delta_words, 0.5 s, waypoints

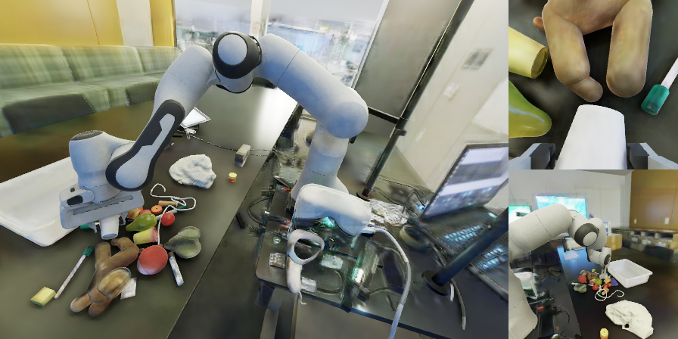R -375 543 441, 5 99 -14, -76 -5 -65, 51. Camera 587, 8 54 84, 99 -14 0

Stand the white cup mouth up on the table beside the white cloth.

R right 1 up 19 tipaway 0 close 2
